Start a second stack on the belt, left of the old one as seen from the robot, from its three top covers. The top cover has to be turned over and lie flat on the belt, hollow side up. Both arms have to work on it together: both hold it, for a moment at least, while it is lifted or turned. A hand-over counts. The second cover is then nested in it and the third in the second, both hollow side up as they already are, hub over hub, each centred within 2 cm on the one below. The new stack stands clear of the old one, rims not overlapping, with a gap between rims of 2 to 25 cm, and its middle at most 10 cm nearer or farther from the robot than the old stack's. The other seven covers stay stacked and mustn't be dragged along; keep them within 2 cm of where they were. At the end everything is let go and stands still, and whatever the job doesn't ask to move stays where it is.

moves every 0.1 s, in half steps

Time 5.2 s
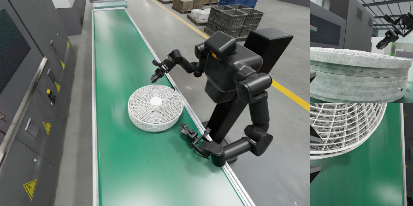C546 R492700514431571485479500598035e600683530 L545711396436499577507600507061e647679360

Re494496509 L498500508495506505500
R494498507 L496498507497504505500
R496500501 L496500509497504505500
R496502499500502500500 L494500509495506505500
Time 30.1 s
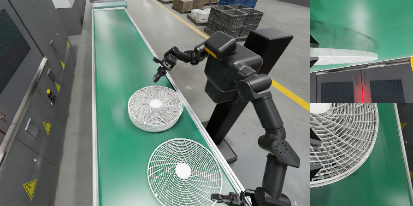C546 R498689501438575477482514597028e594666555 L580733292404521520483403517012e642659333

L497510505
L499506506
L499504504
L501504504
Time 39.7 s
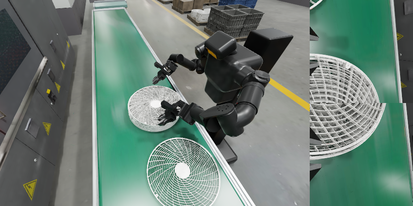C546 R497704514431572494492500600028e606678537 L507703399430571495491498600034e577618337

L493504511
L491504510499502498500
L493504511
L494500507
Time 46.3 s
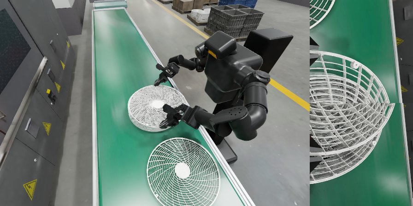C546 R500701501431572494491500600007e605676541 L510701388431572494491500600006e585614330

R507502471e494500501 L511502472
R507502473500498498494 L513502472
R507502473 L515502473500498500495
R505502470500496500494 L513502470
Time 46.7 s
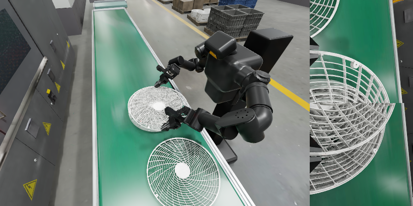C546 R501701495431572493490500599007e603677540 L513701382431572493490500600006e591614326

R505502470 L513502470
R507502471 L513502470500496500495
R507502473 L515502473
R505500472498498500494 L515502473
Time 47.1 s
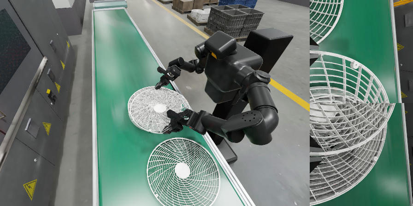C546 R503701490431572492488500599007e602679538 L515701376431572492488500599006e596613324

R505500472 L513502472
R503500480 L509502482
R503502480500498500494e492500500 L511502480500496500495
R504502476e490500500 L514502477
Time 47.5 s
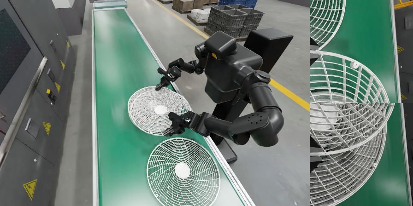C546 R503701485431572491487501599007e601680536 L517701372431571491487500599006e600613322

R505502472500496500494 L517502473
R505502472 L515502473500498500495
R505502472500496500494 L515502473500496500495
R503502472 L515502473
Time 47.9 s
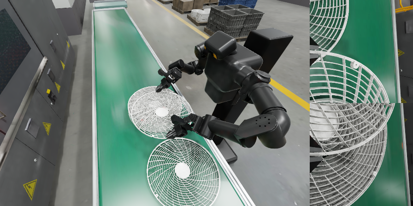C546 R504701480431572489485501599007e599681535 L521701367431571490485500599006e606613320

R503502472 L515502473500498498495
R503502472500498498494 L515500473500496500495
R502502482 L511500482
R503502480500498500494 L511502482
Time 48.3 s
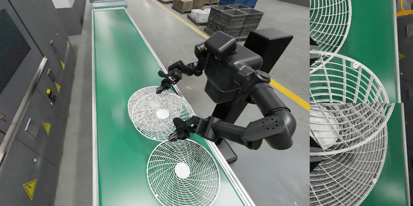C546 R504701475432572488484501599007e598682532 L523701363431572489483499599006e611613318

R504502476500496500494e488502497 L512502476498498500495
R503502472e484502496 L515502473500496498495
R503500472500496500494 L515500473
R503500472 L517500473500496500495
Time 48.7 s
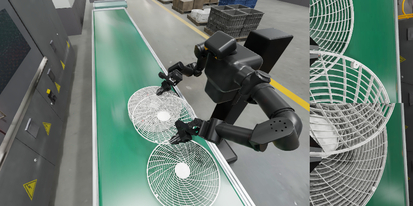C546 R505701470432572486481501598007e595683530 L526701357432572488482500598006e617613317

R503502472502496500494 L517500473
R503502472 L517502473500496500495
R503502472500496500494 L515502473
R500502482 L509500482
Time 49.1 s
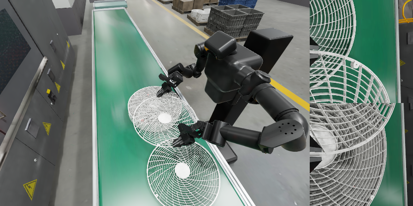C546 R505701464432572485478500598007e593684527 L529701353432572486480499598006e624614317

R501502480 L511500482498496500495
R502502476500498498494 L514500477
R503502470500496498494e482502491 L517502473500496500495
R501500469e481500495 L517502473500494500495
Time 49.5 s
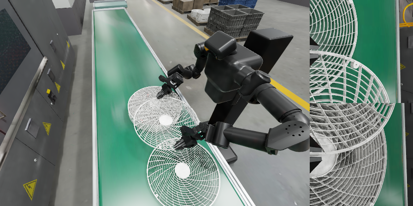C546 R506701459433572484477500597007e591685525 L532701348432572484477500597006e630616316

R501500471500496500494 L517500473
R501500471500494500494 L517500473500496500495
R501500469 L515500473
R503502470502496500494 L515502473500496500495
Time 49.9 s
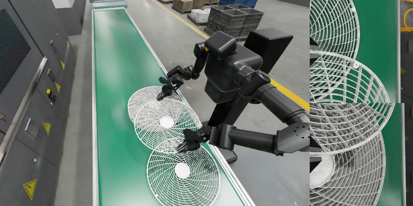C546 R506701454433572482474500597007e588685523 L535701343433572482474500597006e637618317

R503502480 L511502482
R501500480 L511500482500496500495
R502500474500496500494 L514500477
R501500469e483500492 L515500473500496500495
